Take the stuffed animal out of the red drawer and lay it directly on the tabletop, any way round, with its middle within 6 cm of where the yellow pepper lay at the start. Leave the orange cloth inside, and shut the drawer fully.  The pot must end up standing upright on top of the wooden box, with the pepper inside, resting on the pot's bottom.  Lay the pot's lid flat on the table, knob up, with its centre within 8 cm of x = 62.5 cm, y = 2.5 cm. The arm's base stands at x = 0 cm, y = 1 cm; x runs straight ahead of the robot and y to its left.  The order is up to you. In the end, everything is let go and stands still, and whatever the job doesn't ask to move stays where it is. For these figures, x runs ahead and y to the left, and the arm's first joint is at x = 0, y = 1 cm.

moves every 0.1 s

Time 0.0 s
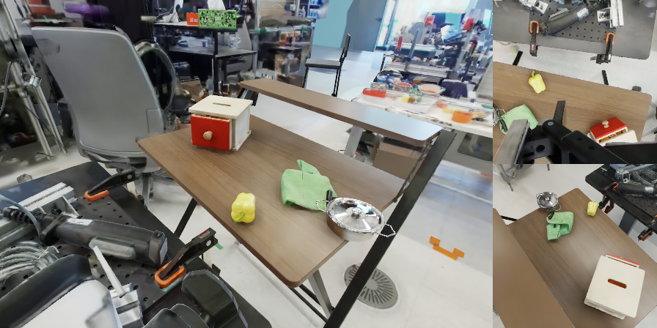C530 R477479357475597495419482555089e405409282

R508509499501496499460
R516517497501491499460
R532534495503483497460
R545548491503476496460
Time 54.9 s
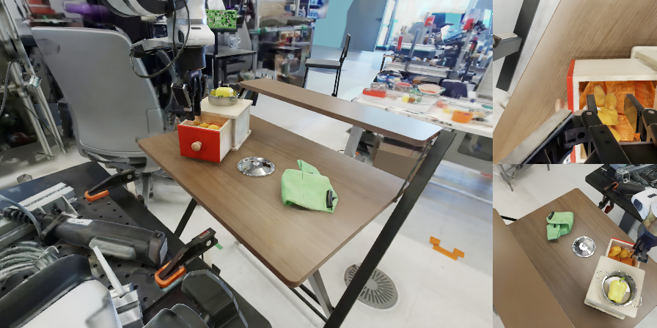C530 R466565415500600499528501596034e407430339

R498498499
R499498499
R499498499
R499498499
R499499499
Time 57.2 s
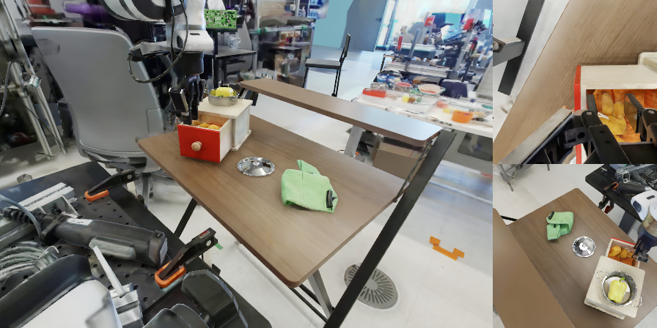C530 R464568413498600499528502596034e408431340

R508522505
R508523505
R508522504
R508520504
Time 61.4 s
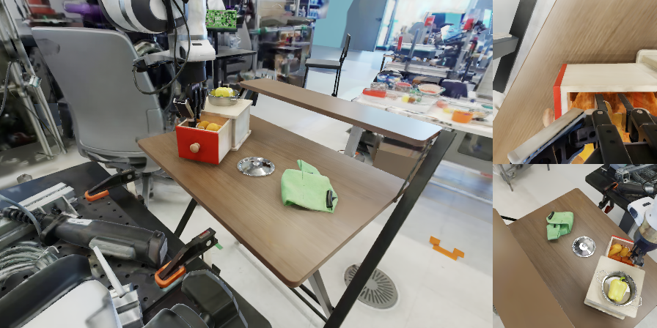C530 R466571415501600500527499596018e408433342

R500445498
R499447494
R498454490499500502490
R503473475498494502490
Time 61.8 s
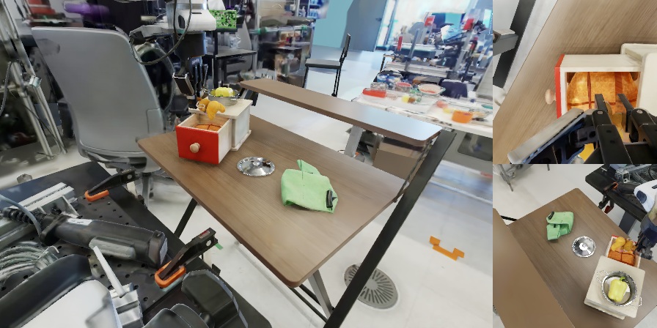C530 R467557416501600502526498597018e408427334

R509488462498489501490
R518499442497485501490
R525502429498483501490
R528503428500478501490
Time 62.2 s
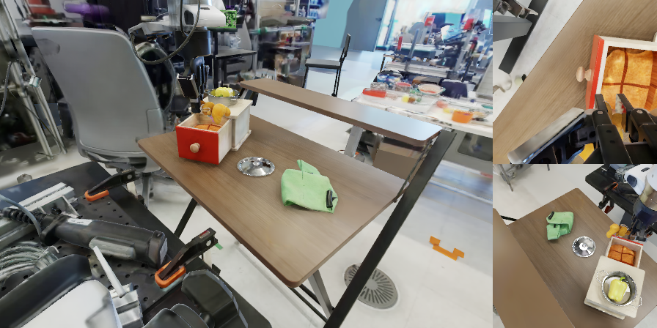C530 R472557400501600498512502599018e410422327

R527502432501474501490
R524510435502474501490
R524519437502476501490
R525529435501477501490
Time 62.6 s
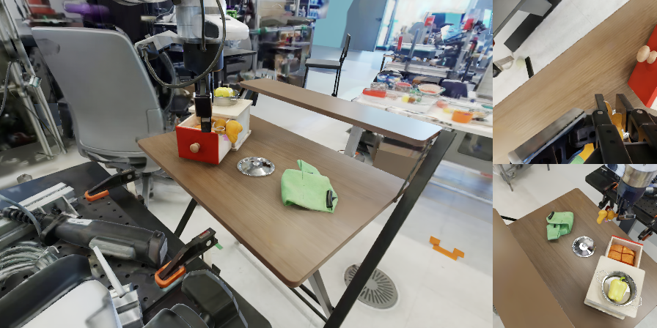C530 R480561380500600499488501599017e416418320

R527537434501477500490
R528541434501477500490
R531543434501477500490
R531543438501478500490
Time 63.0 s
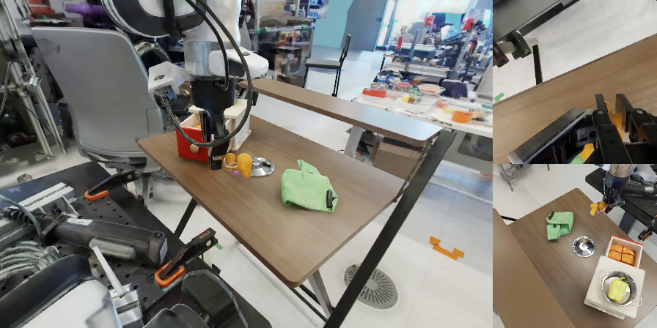C530 R487572359500600499465500594017e422420319

R531542442500479500490
R525539458500484499490
R519537473500489499490
R513533489500494499490
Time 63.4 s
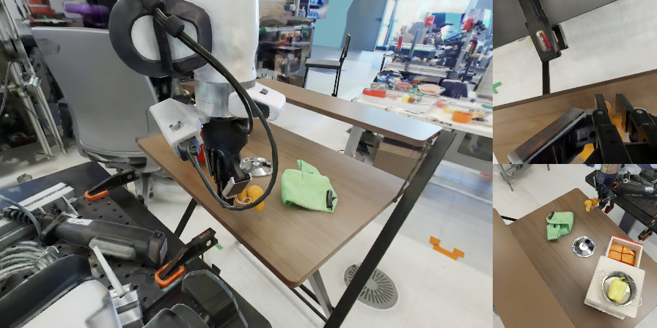C530 R492581346500600499451500587017e431423320

R510531497500496500490
R510523502
R512516503
R513510502
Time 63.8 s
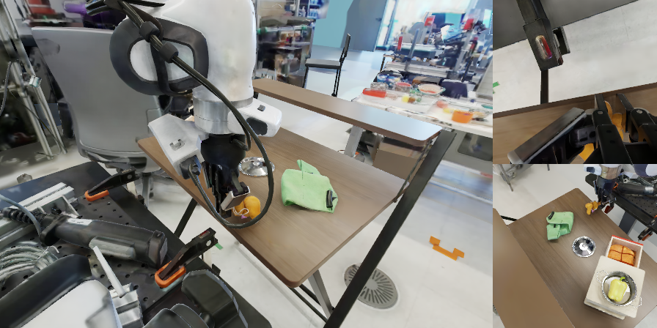C530 R491586345499600499449501586017e434426323

R513508502
R513507501
R511506501
R507506500
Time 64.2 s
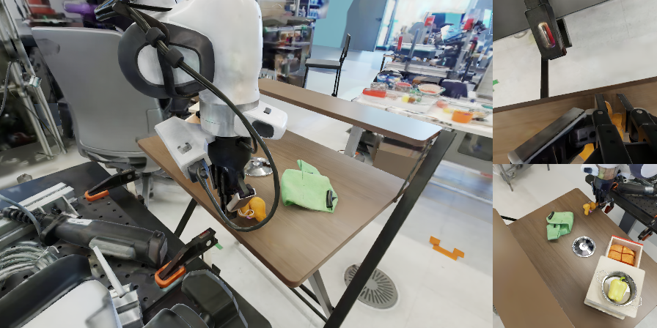C530 R494587346500600500449500586017e436428324

R503504500
R500502501
hold
hold
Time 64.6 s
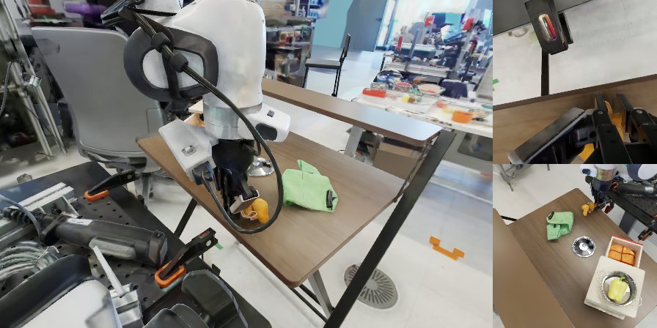C530 R495588346500600500449500586017e437429325

R498499499
R498499499
R498499499
R498499499
R498499499
R498499499
R498499499
R498499499
R498499499
R498499499
R498499499
R498499499
R498499500
R498499500
R498499500500500500520
R498499500500500500520
R498499500500500500520
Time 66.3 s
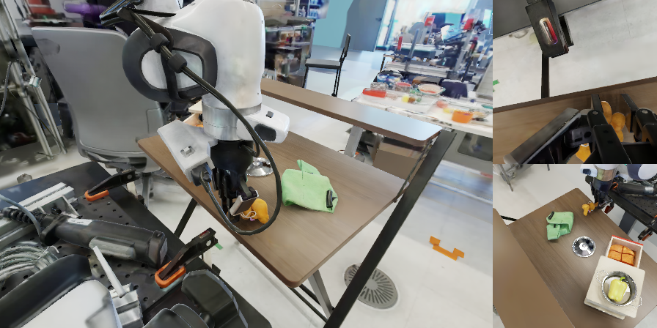C530 R494589345499600499449500586029e437429325

R500499501500500500512
R501498502
R502498502
R502498502
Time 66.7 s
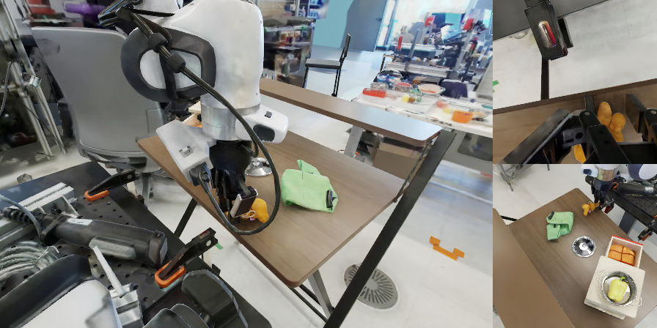C530 R494588345499600499449500586037e436429325

R502498501
R502499501
hold
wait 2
R501489499
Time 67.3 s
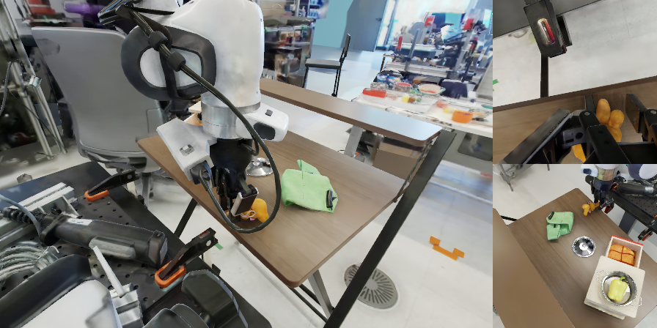C530 R494588346500600500449500586037e436428324

R501478500
R499463502
R495452504
R488459508502496499523
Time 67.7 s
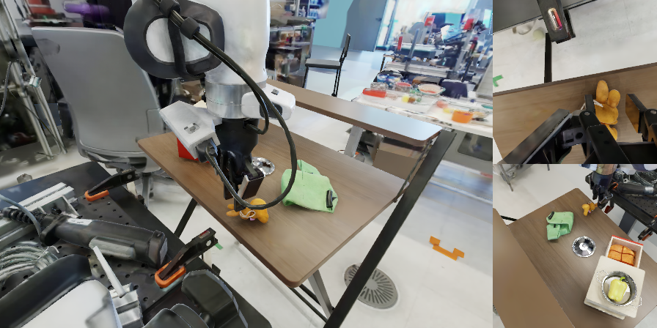C530 R496579347501600499448502585038e431424321

R483470511504490497523
R470488527507483496520
R463500541508476494511
R457508555510471492500
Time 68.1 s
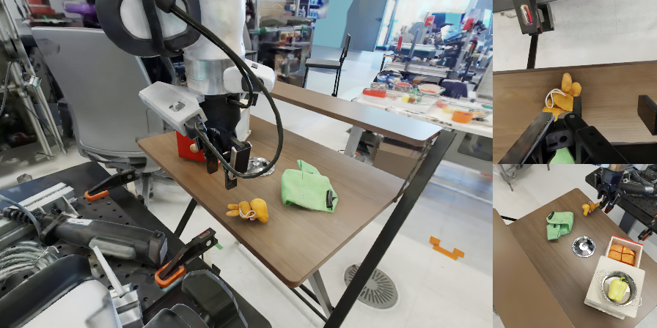C530 R488574357504600506434498575060e426420316

R455512562511468491500
R456513564511466490500
R461514561511466490500
R476513541508475492500
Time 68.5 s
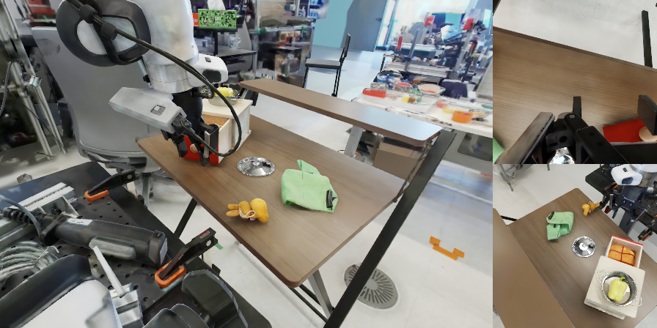C530 R471576377508598520413497549060e428421319

R483515538507478493500
R488515541507479493500
R496515547506484495500
R504516551504490497500
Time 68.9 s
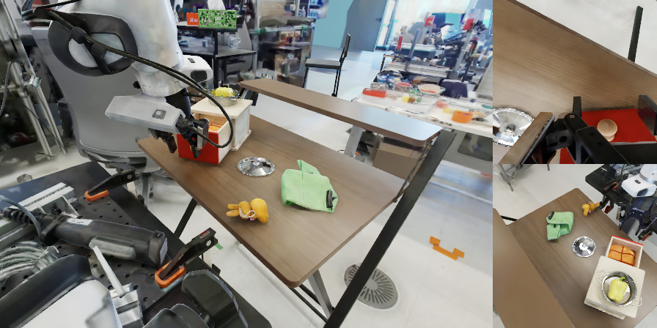C530 R466578388508596527405499532060e433425321

R512514548503495498500
R515512544501497499500
R515511542
R515509543
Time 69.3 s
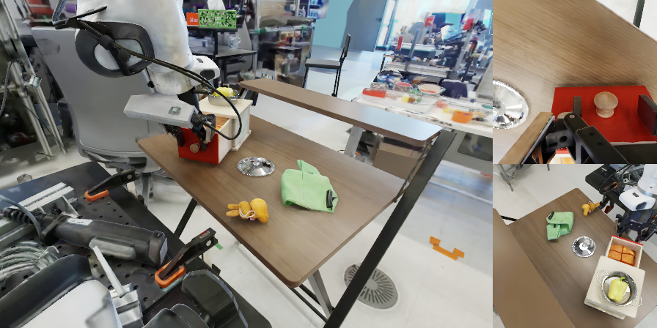C530 R469579399509595529404500528060e433429328

R516508546
R516508548
R516509549
R517510549
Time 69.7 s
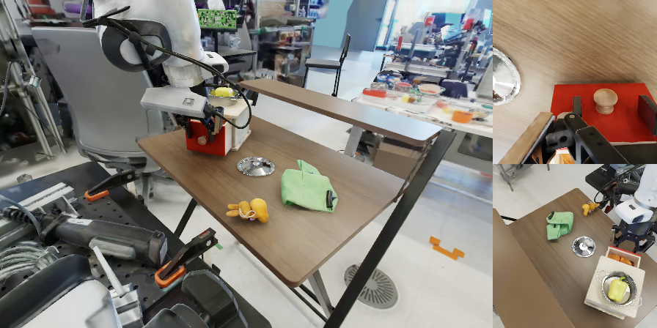C530 R472578411508595529404500528060e429432334

R515511543
R514511536
R511512529
R510512524
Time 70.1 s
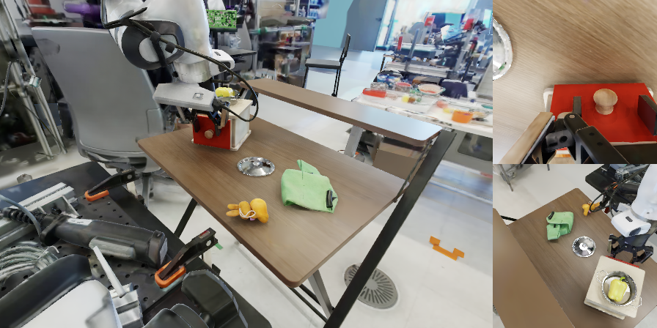C530 R475578420508595530404500528060e428435338

R508511517
R506511512
R504510508
R503510506
